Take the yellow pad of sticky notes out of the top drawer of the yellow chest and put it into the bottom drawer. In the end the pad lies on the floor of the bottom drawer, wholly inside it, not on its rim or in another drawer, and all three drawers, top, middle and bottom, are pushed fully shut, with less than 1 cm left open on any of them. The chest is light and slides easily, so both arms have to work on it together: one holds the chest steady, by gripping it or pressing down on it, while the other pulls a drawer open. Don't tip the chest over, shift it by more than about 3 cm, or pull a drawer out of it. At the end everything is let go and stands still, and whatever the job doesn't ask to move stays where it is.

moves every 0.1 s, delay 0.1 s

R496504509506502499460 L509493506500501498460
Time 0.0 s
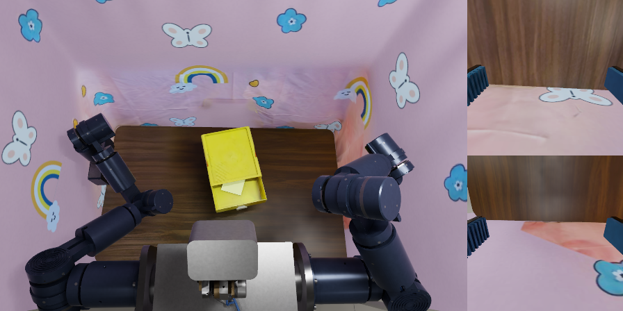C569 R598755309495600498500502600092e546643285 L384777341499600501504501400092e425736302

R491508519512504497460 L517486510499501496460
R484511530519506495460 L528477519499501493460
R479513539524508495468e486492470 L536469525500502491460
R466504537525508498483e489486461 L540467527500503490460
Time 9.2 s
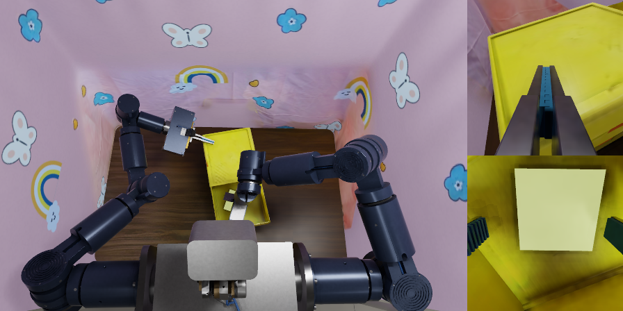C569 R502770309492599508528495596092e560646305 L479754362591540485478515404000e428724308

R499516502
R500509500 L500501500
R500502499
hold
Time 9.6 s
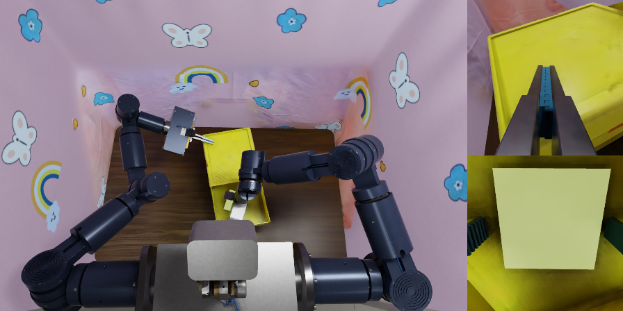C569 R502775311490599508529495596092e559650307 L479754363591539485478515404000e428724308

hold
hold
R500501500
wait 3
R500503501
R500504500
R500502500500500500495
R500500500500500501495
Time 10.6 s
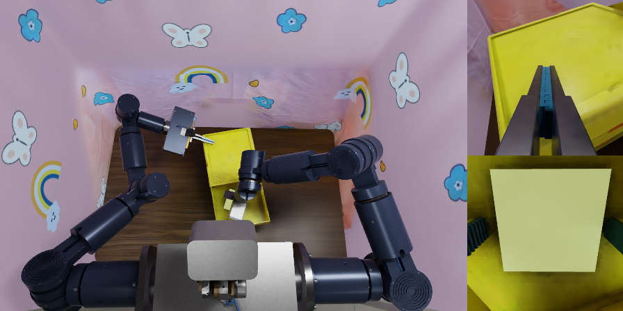C569 R501776312490599508529495595092e559650308 L479754362591539485478515404000e428724308

R500500499500500501495
R500500500500500500505
R500500500500500500505
hold
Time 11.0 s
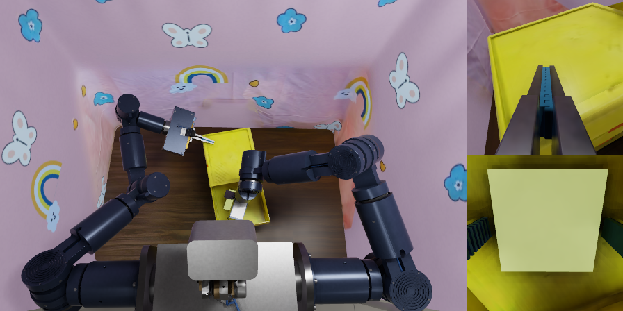C569 R501776312490599508530495595088e559650308 L479754362591539485478515404000e428724308

R500500499500499500505
hold
R500500500500500500505
hold
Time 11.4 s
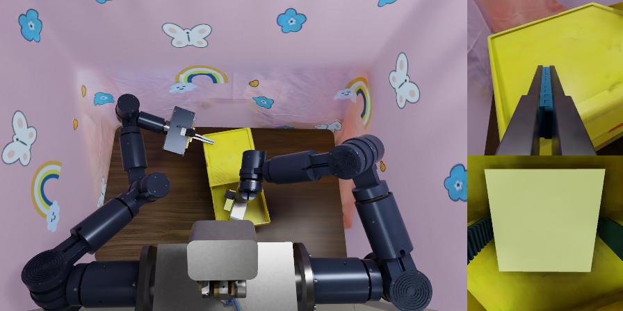C569 R502776312490599508529495595082e559650308 L479754362591539485478515404000e428724308

R500501499500500500505
hold
R500500500500500500505
hold
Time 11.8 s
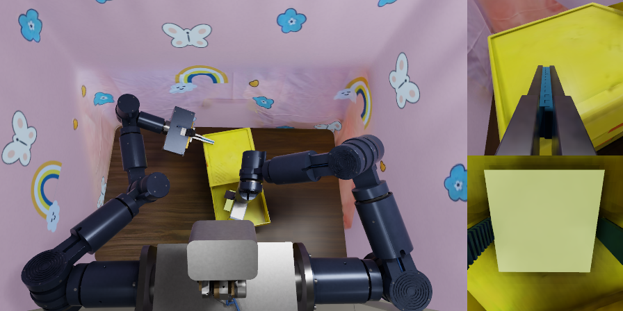C569 R502776311490599508529495595078e559650307 L479754362591539485478515404000e428724308

R500500500500500500505
R500499500500500500505
hold
hold
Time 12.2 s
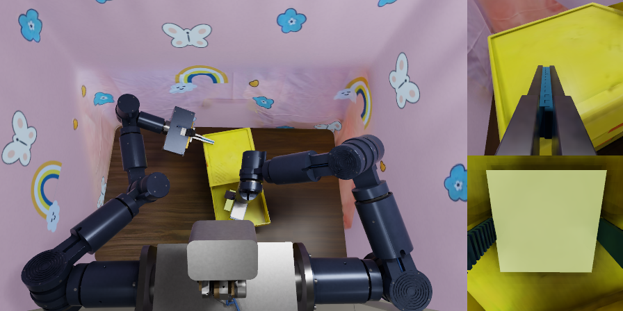C569 R502776311490599508529495596077e560648307 L479754363591539485478515404000e428724308

R500499500
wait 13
R501490496
R501479492
R502469492500503500500
R503461493500506500500
R503457498500509500500
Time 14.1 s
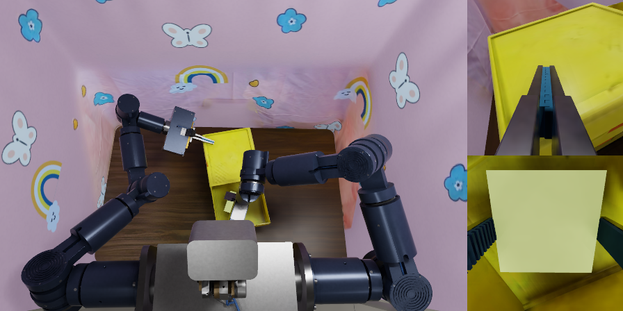C569 R502765308490599508532495595077e562643304 L479754363591539485478515404000e428724308

R503453501500511500500
R502464509500516501500
R501475516499520501500
R499488525499523500500
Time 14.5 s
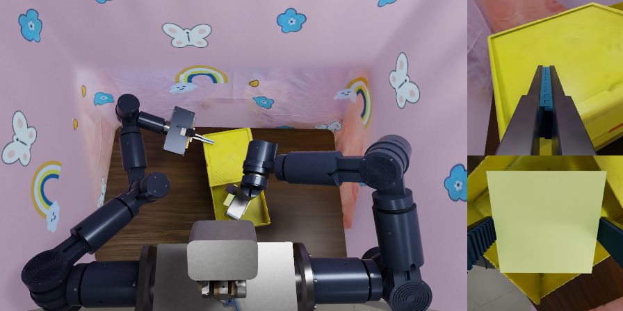C569 R503747310491599509554497584077e567634298 L479754363591539485478515404000e428724308

R498499531499526500500
R497502532499527501500
R497502533499527501500
R498502532499527500500
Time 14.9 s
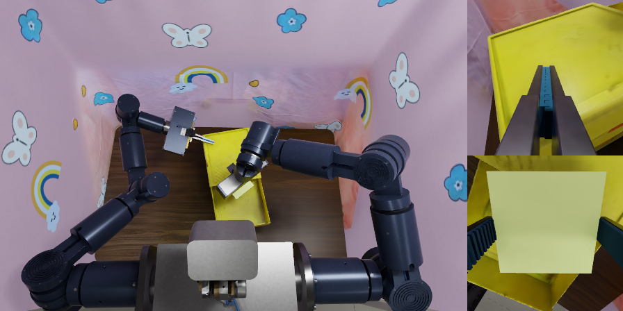C569 R502747325494599511584499555077e564636299 L479754363591539485478515404000e428724308

R498502533499527500500
R498503529499525501500
R498502527499522501500
R499512519499514500500
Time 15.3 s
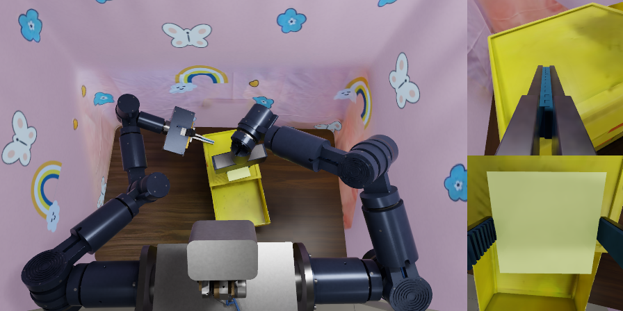C569 R501748338498599511598500519077e560642301 L479754363591539485478515404000e428724308

R498522514500509500500
R498521507500504500500
R499517503
R500509501
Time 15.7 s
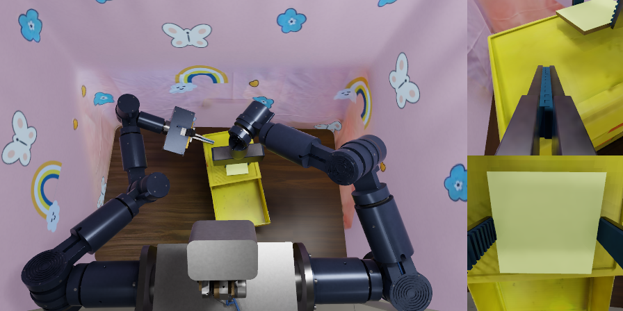C569 R501756341499599510599500512077e557647304 L479754363591539485478515404000e428724308

R500502500
R500500500
hold
R501500500500500500516
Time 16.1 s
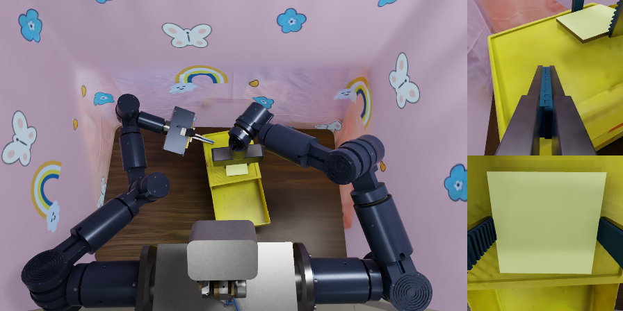C569 R501757342499599510599500512077e556648305 L479754363591539485478515404000e428724308

R501500500500500500516
R500501500500501500505
hold
hold
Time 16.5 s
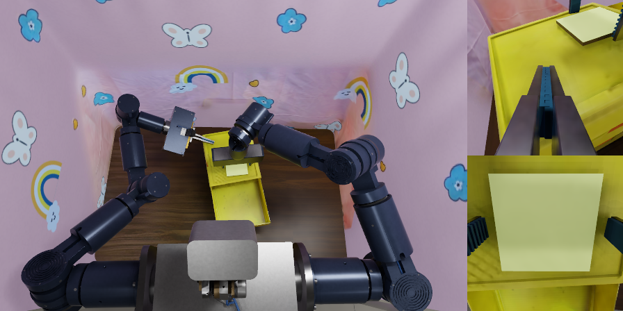C569 R501757342499599510599500511093e556647304 L479754363591539485478515404000e428724308

hold
R500487500 L499500500
R500475499500499500500
R500480494499491501500 L500501500
R501489489498483501500
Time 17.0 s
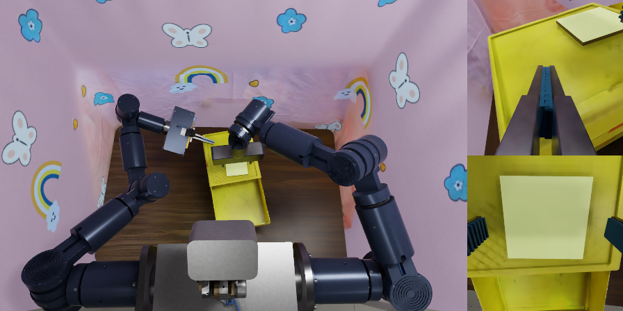C569 R501751341499599510599500515093e558645303 L479754363591539485478515404000e428724308

R502495483497475502500
R502498479496469503500
R503499475496465503500
R504499473496462503500
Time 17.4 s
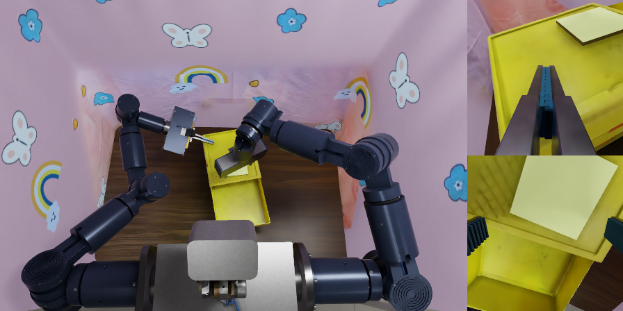C569 R502749331492600502579505561093e566644307 L479754363591539485478515404000e428724308

R504500473495461502500
R503500474495461502500
R503499472495461503500
R504499472495461503500
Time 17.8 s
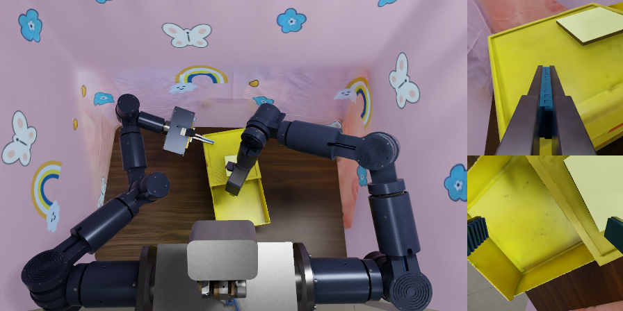C569 R503748321491599491536512593093e572646311 L479754363591539485478515404000e428724308

R504500472496461503468 L499501499
R504501470497461504468e498502501 L500501499
R507503466498462505485e501496497 L500502500
R509504463499462506500
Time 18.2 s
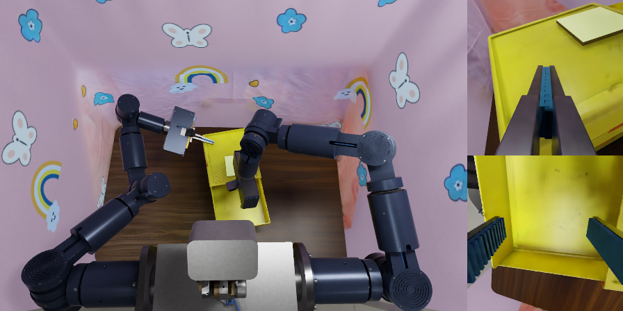C569 R506749306495598479467518593063e575649315 L479754363591539486478515404000e428724308

R509505461500461508500
R509505461501462509500
R509505462501463508500e501493495
R509505462500463508500e496491493
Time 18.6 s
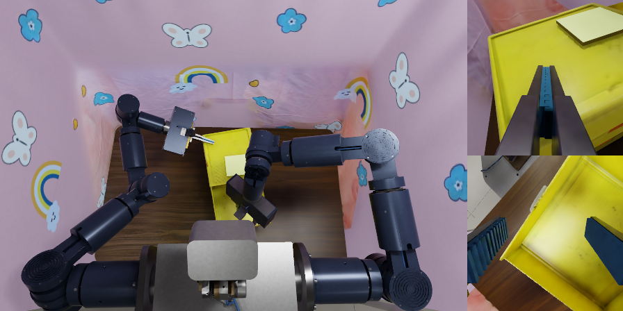C569 R510751289495597477418509557062e577650315 L479754363591539485478515404000e428724308

R508505468500468507500 L499501500
R505506474501472506500 L500500500
R500516483501474505500 L500500500
R496526491501475505500e484513503
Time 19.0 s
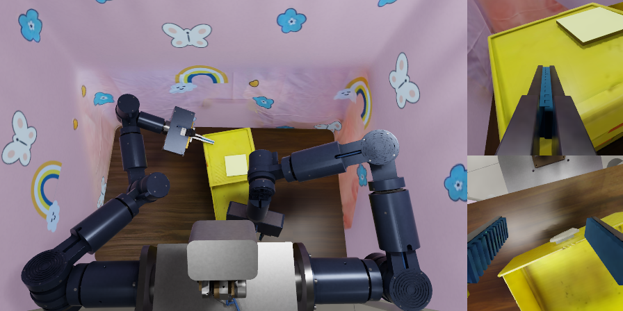C569 R512753278497597476402502519062e575650315 L479754363591539485478515404000e428724308

R493531497500478505500e483515503
R491532501500481505500 L499501500
R492522515506487503500
R493512528511493502500 L500501499
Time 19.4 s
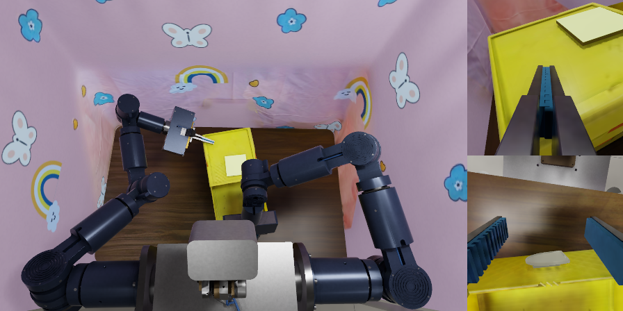C569 R509766278497597477401494487062e568656316 L479754363591539485478515404000e428724308

R491505542516497501500
R492500549519500501500
R492499552520501501500e484476477 L499502500
R491499552520501501500e481479475
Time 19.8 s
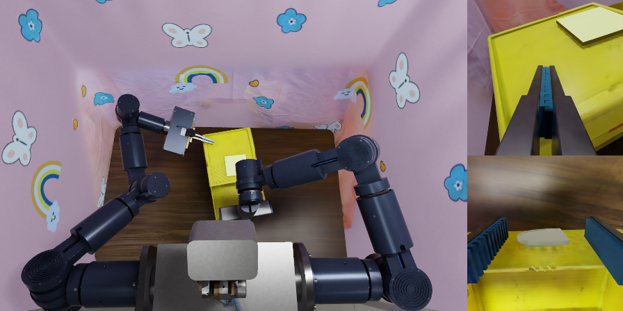C569 R505768299495600505402496482061e562650310 L479754363591540486478516404000e428724308

R492498547518500500500
R493498543517500500500
R495499529512501501500
R497499519508500500500
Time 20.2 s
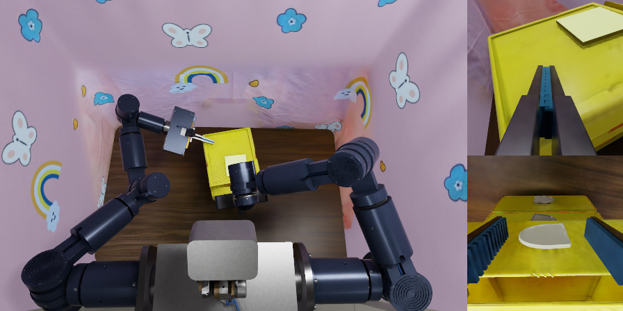C569 R501767317494596529402499482061e556645302 L479754363591539486478516404000e428724308

R498500509503500500500
R499500502e501502503
hold
hold
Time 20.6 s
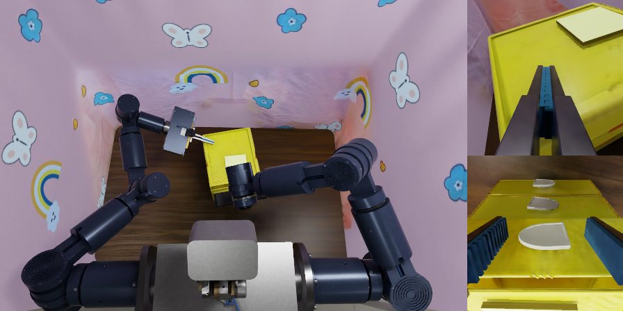C569 R501767319494595532402500482061e554644300 L479754363591539486478516404000e428724308

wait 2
R500500501
R500500502
R500500503
R500500503
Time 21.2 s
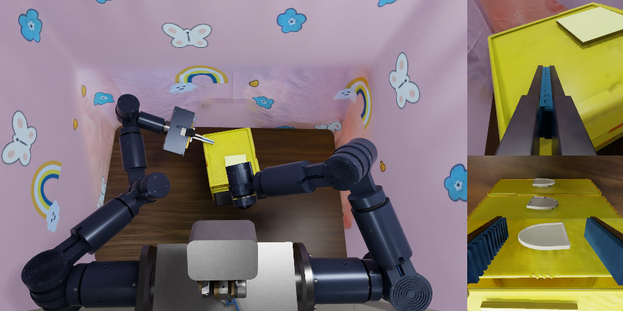C569 R501767320494595532402500482061e554645301 L479754363591539486478516404000e428724308

R500500502
hold
R500500502
R500500503 L500501500
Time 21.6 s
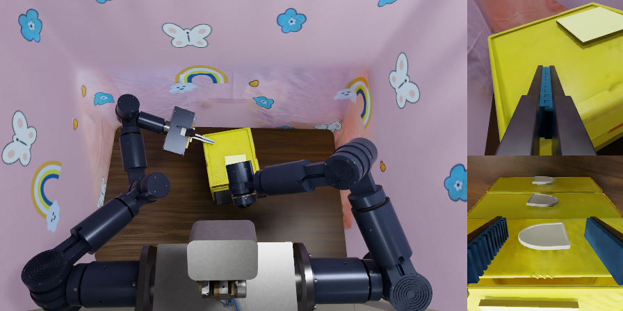C569 R500767321494595532402500482061e555645302 L479754363591539486478516404000e428724308

R500500503e503505507
R500500502e503506507
R500500502
R500500502
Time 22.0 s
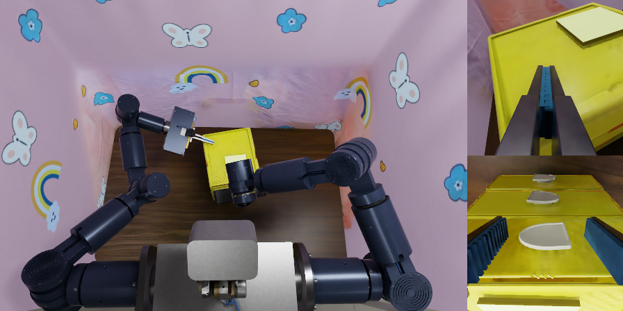C569 R500767322494595532402500482061e556646303 L479754363591539486478516404000e428724308

R500500502 L500500500
R500500500
hold
hold
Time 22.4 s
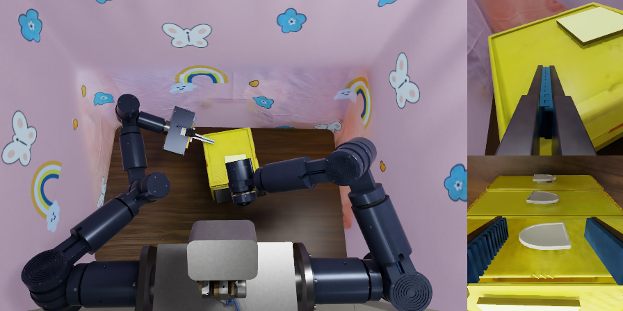C569 R500767322494595531402500482061e555647303 L479754363591539486478516404000e428724308

hold
R502511494 L499501500
R504522488
R503535493
R501546496
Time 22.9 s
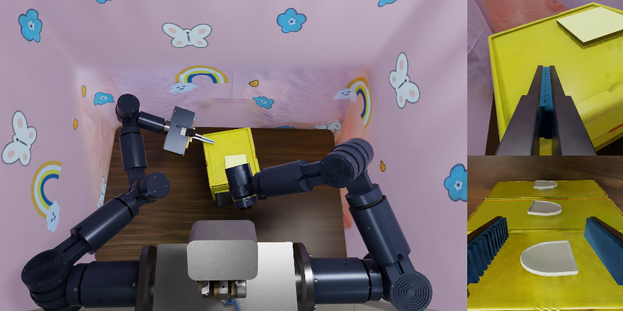C569 R502776320494595532401500483061e551651303 L479754363591539486478516404000e428724308

R500552497 L500501500
R501556499 L500501500
R500548500e487542511 L499501499
R499538501e496539514
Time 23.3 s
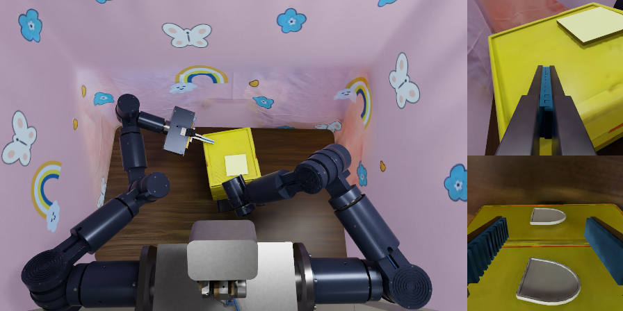C569 R502796320494595532401500483061e543663303 L479754363591539486478516404000e428724308

R499527504 L500501500
R498517506
R499508504
Re504506505
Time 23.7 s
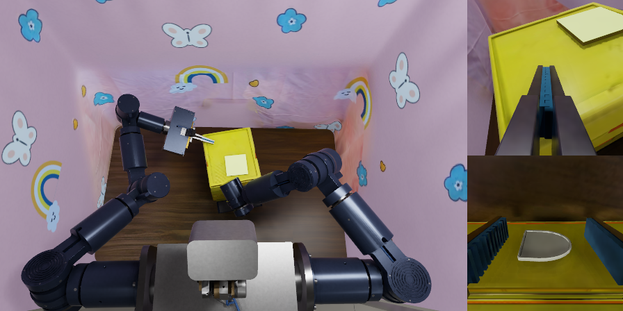C569 R501806322494595532402500482061e542674307 L479754363591540486478516404000e428724308

Re503504504
hold
hold
hold
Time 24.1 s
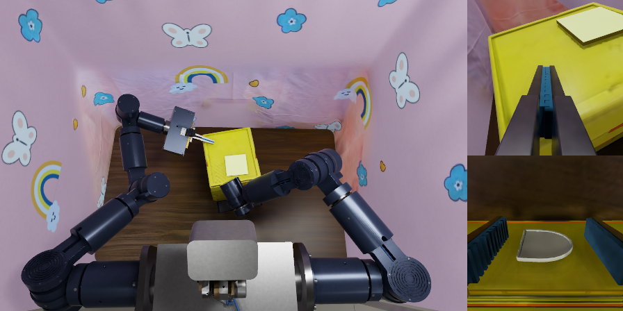C569 R501806322494595532402500482061e543675308 L479754363591540486478516404000e428724308

R500500499500500500460
R500500499500500500460
R500500500500500500473
R500500500500500500481
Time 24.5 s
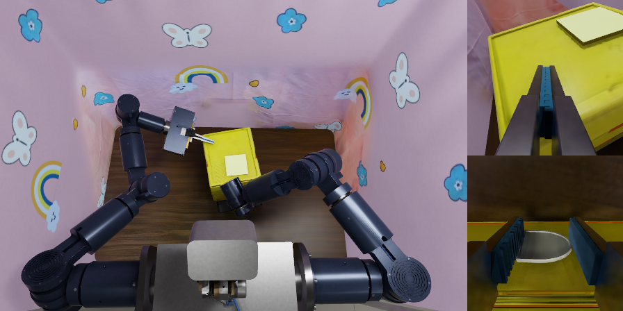C569 R501806322494595532402500482036e543675308 L479754363591539486478516404000e428724308

R500500500500500500481
R500500500500500500481
R502499489498500499490
R504498479496500499490
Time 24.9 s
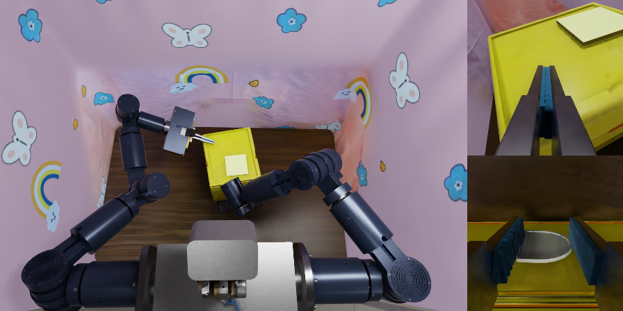C569 R501806320494595531402500482036e543675309 L479754363591539486478516404000e428724308

R505499473494500499490
R505499471493500499490e510506510
R505500470493500499490e511509511
R506500471493500498490
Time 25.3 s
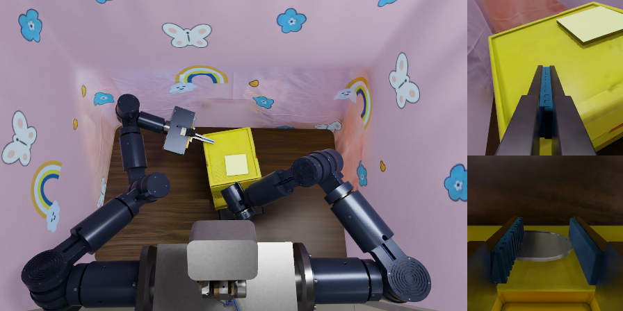C569 R504806308496598522402500482036e545675310 L479754363591539486478516404000e428724308

R505500470493500499490
R505500469493500499490
R505499470493500499490
R505500471493500499490e507512508
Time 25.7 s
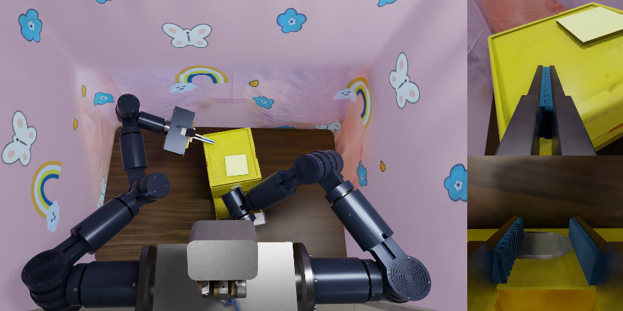C569 R506806296498599512402500482036e546677312 L479754363591539486478516404000e428724308

R503500478495499499490e507514508
R503500485497500499490
R502500492
R500500498
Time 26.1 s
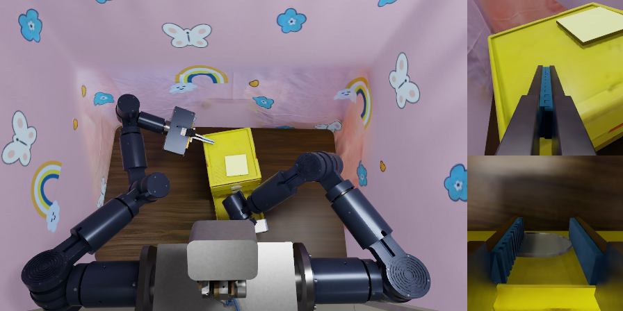C569 R508806288499600506402500482036e548680314 L479754362591539485478515404000e428724308

L499502500
L499502500
hold
R500500500500500500521
R500500499500500500521
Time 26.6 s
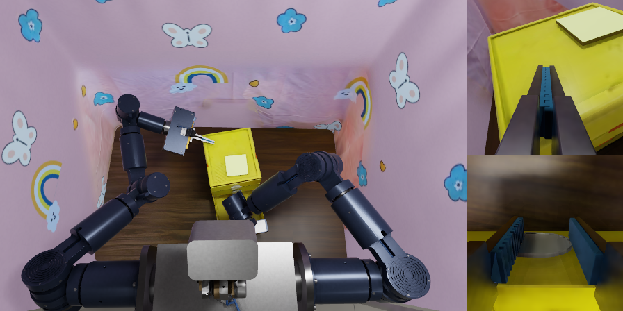C569 R508806288499600506402500482046e548681314 L479754362591539485478515404000e428724308

R500500500500500500511
hold
hold
hold
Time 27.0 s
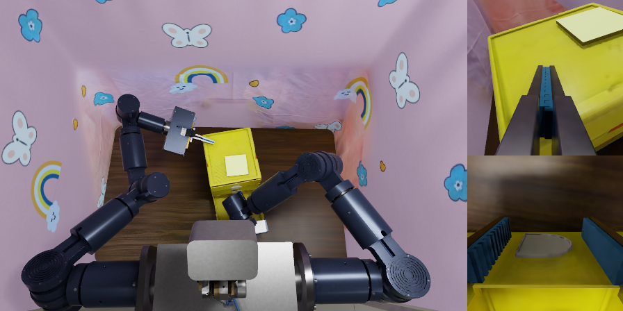C569 R508806288499600506402500483057e548680314 L479754362591539485478515404000e428724308

R501488497500500500536
R501477494500500500536
R501465501500500500518
R501457508
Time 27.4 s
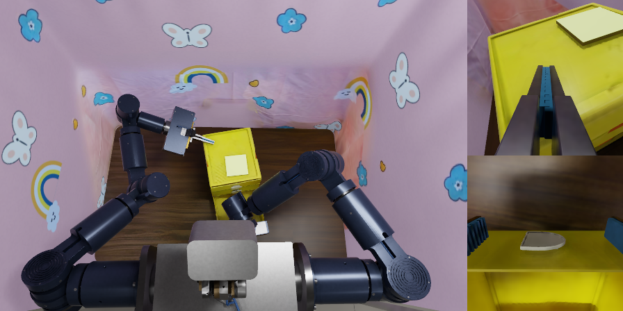C569 R508796286499600505402500482093e551674314 L479754362591539485478515404000e428724308

R499450516
R499445523
R497445527
R498446530
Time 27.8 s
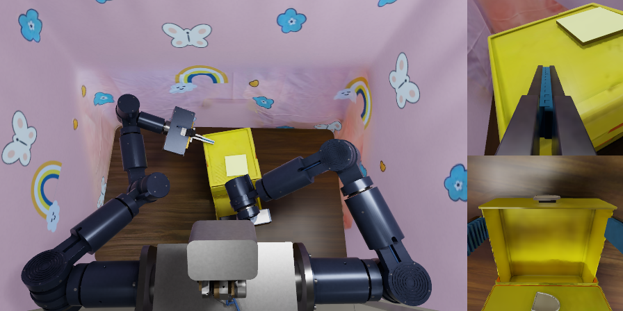C569 R507777293499600505402500481093e560663316 L479754362591539485478515404000e428724308

R496447530
R497447530e518465488
R497457536501502500500e512468485
R495465543501503501500
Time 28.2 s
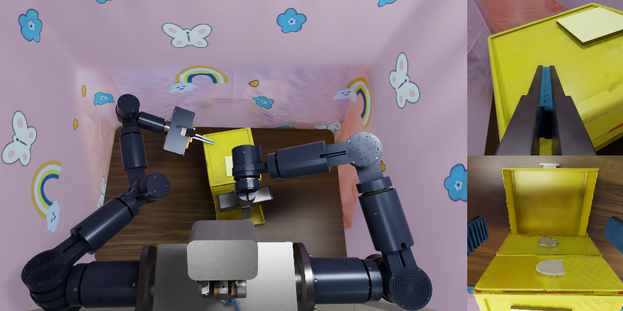C569 R506754306499600505402500481093e569652314 L479754362591539485478515404000e428724308

R494481551502503501500
R494494556502504501500e493499497
R494499549502504500500e489498494
R495499541502504500500
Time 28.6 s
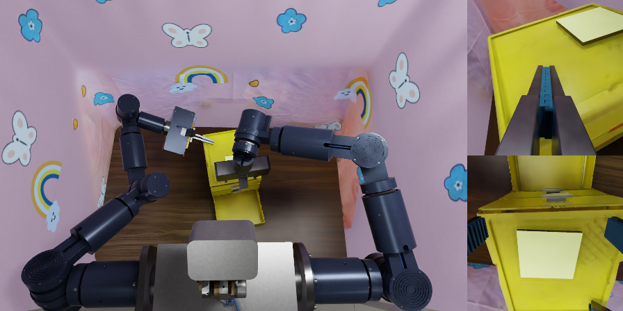C569 R503747329499600508401500486093e570650313 L479754362591539485478515404000e428724308

R497500528
R498500517501501500500e493498496
R499500509e495495494
R500500503
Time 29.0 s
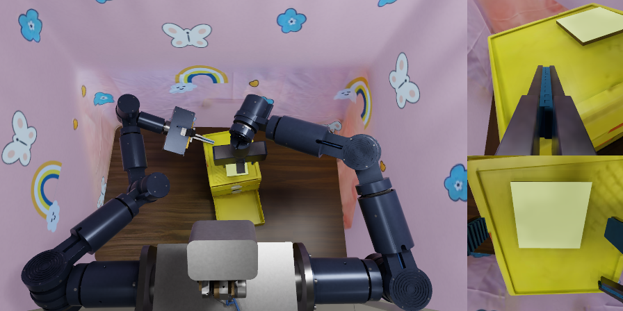C569 R502747339499600510401500488093e566651312 L479754362591539485478515404000e428724308

hold
hold
R498508503
R496516505
R496519503
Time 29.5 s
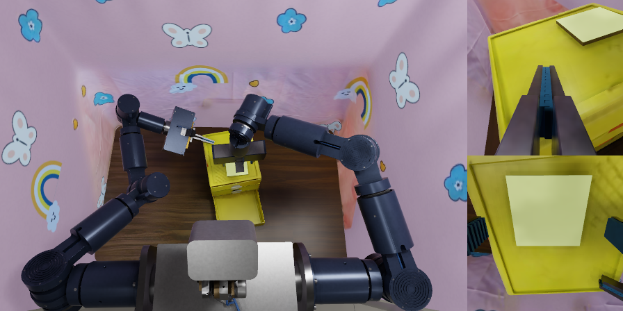C569 R501749341499599510401500489093e565652312 L479754362591539485478515404000e428724308

R498519501
R499515501e497502499
R500511500e497499498
R500505500
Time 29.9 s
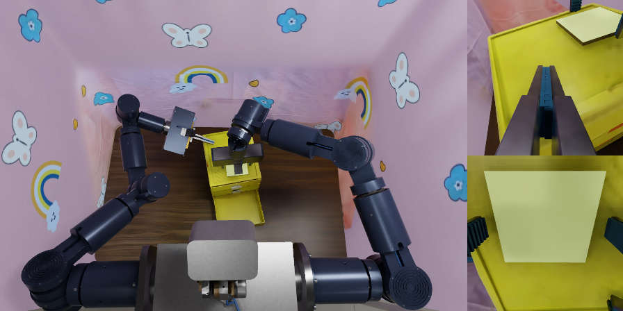C569 R500757342499599510401500489093e563655313 L479754362591539485478515404000e428724308

L499501500
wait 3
R500501500
R500501500501500501495
R500501500501500501495
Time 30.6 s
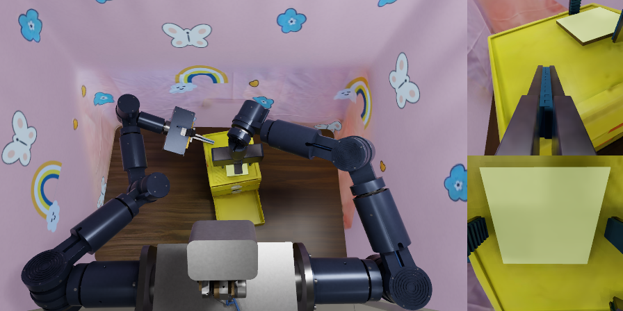C569 R500757341499599510401500489092e562655313 L479754362591539485478515404000e428724308

R499501499500500500489
R500501500500500500489
R500501500500500500489
R500500500500500500489
